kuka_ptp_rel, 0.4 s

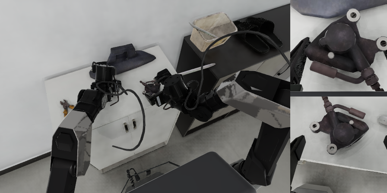R joints 28 109 -41 -34 -18 10, 402 -172 71, 81 11 -57, 14 -99 1, 105. L joints -36 153 -132 20 16 -12, 547 1 32, 72 -20 -67, -26 -96 0, 90. Camera 66 38 670, 47 -21 -86, -42 -91 0

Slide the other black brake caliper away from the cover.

R: PTP_REL {A1 -3.65, A2 -5.88, A3 0.17, A4 1.14, A5 -0.08, A6 -3.73}
R: GRIP(106.0)
L: PTP_REL {A1 -0.84, A2 -4.82, A3 11.04, A4 -6.02, A5 0.63, A6 -0.54}
L: GRIP(49.3)
